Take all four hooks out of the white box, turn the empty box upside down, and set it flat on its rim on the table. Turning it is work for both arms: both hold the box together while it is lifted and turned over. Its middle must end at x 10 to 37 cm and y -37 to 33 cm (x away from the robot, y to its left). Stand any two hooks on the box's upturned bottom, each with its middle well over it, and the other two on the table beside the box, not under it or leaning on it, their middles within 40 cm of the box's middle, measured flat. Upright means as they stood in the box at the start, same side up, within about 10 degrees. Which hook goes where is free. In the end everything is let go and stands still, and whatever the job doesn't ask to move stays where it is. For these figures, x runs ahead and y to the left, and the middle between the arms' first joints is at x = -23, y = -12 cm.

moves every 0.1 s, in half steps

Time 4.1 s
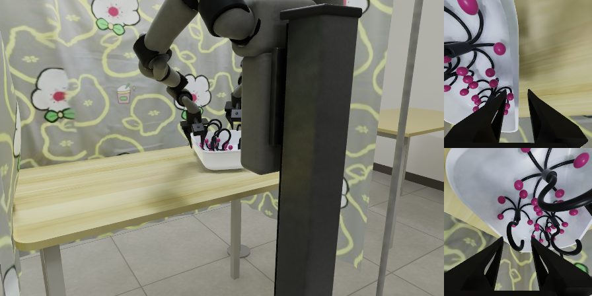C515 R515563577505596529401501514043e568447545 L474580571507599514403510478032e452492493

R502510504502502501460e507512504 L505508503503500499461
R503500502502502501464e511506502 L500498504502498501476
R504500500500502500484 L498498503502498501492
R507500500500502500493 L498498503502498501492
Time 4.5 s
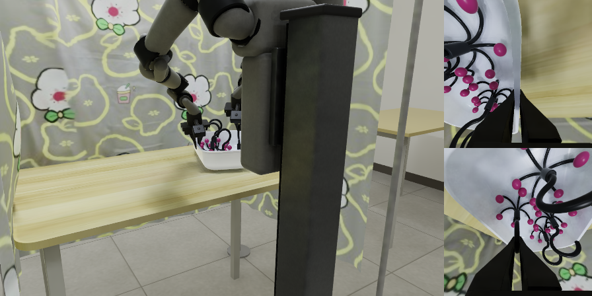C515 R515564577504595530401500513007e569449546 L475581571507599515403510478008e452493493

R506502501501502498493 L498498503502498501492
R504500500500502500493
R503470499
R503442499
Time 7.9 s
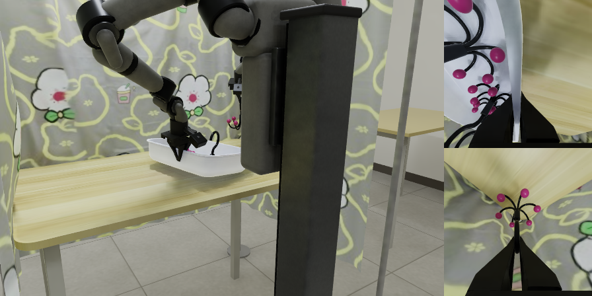C515 R519548634504595531401499516007e557461551 L463579523496599516434509425006e432479448

R496606500 L488504443498478499495
R495584497 L497502458501486498495
R497556498 L501502479501492498529
R503540499 L503502495501498498529
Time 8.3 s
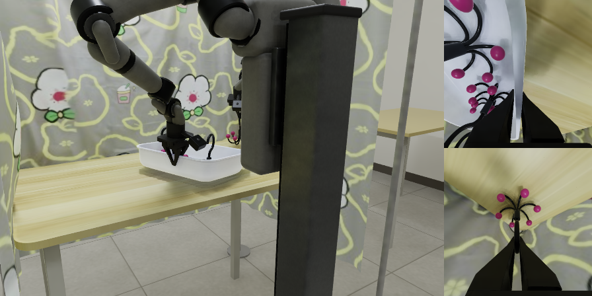C515 R518563633504595530401500515007e551471552 L461580515494599514442508419021e433476442

R501522498501498498519 L506472501501502498540
R502510501501498498519e486506496 L507442500501502498522
R502480504503500499540e499486497 L503424511503518502511
R502458501501498498528 L496426521504534505500
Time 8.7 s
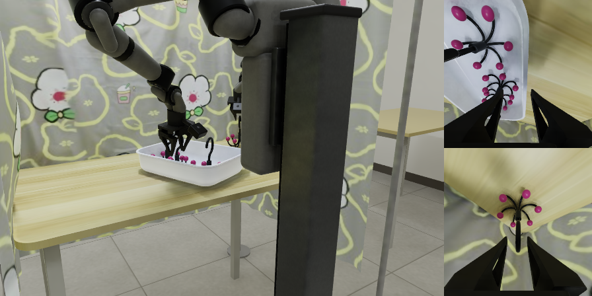C515 R518563632505596529401501513043e550471552 L462569517495599516436509424051e433470440

R497428505502500501515 L496442533505546508500
R506416513 L497460538507552507500
R511430509 L500476538507554507500
R509446505 L504476540506554506500
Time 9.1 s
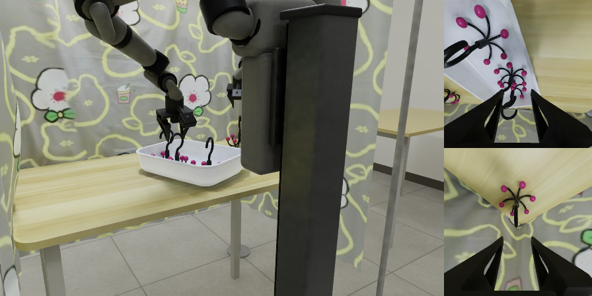C515 R518549633504595530401500514051e553463551 L461560523496598521413507451051e433466443

R506474501 L508474540506554506500
R505492503 L505470545509554505500
R506502501 L506474539506554506500
R504504500 L503476537506552506500
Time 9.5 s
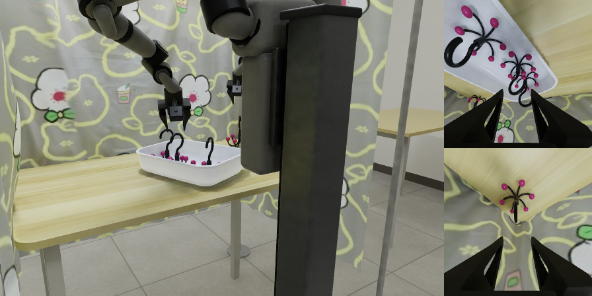C515 R517546633504595530401500514051e554461551 L460554532500596527401504486051e433465449

R506504501 L506478532504546505500
R506504501 L505482526502540504500
R504502500 L507490519501530503500
R503502499 L506492513502522501500
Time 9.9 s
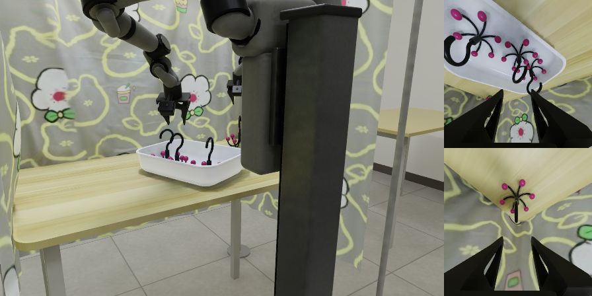C515 R518547633504595530401500514051e554461551 L460550537504595530401500510051e433465453

L505498503500512500500
L504502500
L504504498
L504504498
L505504496
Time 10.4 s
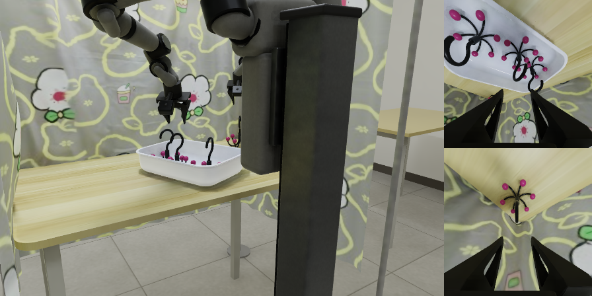C515 R518547633505595530401500514051e554461551 L460550538504595531401500513051e433465454

L504504498
L504504498
hold
hold
